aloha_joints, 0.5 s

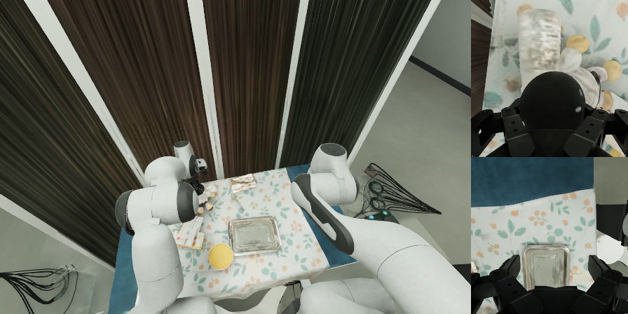R joints 0 -41 0 -154 0 113 45, 329 -251 306, 0 1 -100, -100 1 0, 85. L joints 1 33 -1 -105 -3 130 29, 616 240 74, -13 -6 -99, -94 -32 14, 53. Camera -82 52 1092, 67 -4 -74, -9 -100 -3
[0.021, 0.571, -0.024, -1.826, -0.055, 2.267, 0.498, 0.63, -0.006, -0.708, -0.004, -2.684, 0.007, 1.970, 0.786, 1.00]

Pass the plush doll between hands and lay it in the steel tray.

[0.012, 0.402, -0.024, -1.841, -0.097, 2.081, 0.430, 0.15, 0.046, -0.597, 0.067, -2.633, 0.146, 2.060, 0.932, 1.00]
